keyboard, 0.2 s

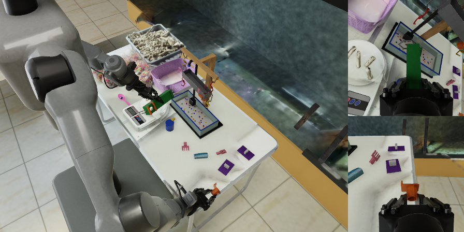R 175 1050 419, 65 59 49, 60 0 -80, 25. L -70 891 819, 64 77 2, 68 -56 -48, 32. Camera 1059, 0 77 63, 100 0 0

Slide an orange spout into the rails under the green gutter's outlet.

R> r9 x25 L> x32
